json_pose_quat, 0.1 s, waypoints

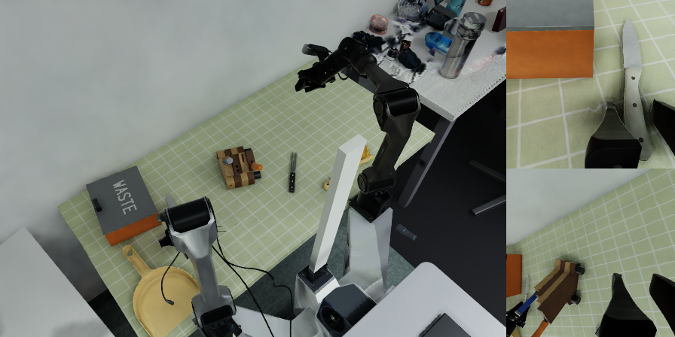R 371 -343 232, 50 29 -82, -23 -87 -45, 33. L 313 213 12, 68 -14 -72, -21 -98 -1, 42. Camera -321 443 1147, 47 -39 -79, -64 -77 0
{"right": {"position": [0.371, -0.343, 0.232], "rotation": [0.196, -0.937, 0.170, -0.232], "gripper": 0.033}, "left": {"position": [0.313, 0.213, 0.012], "rotation": [0.036, 0.922, -0.100, 0.372], "gripper": 0.042}}

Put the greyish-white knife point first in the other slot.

{"right": {"rotation": [0.194, -0.938, 0.170, -0.231]}, "left": {"position": [0.316, 0.210, 0.014], "rotation": [0.041, 0.921, -0.100, 0.374], "gripper": 0.039}}
